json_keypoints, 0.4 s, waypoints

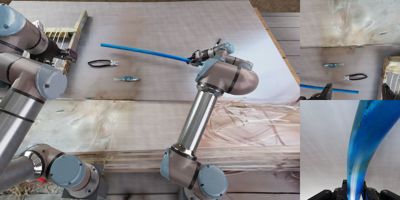R 864 -275 92, 25 70 -67, -97 16 -18, 26. L 377 340 526, 47 0 -88, -1 100 0, 88. Camera -140 -29 1063, 55 2 -84, 6 -100 2
{"right": {"points": [834.9, -359.0, 171.9, 886.8, -278.4, 96.1, 842.1, -270.8, 87.6]}, "left": {"points": [320.0, 339.8, 631.5, 376.3, 393.9, 525.7, 376.9, 286.3, 525.7]}}

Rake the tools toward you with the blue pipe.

{"right": {"points": [751.4, -488.5, 199.0, 815.2, -419.2, 123.9, 797.8, -410.2, 120.1]}}
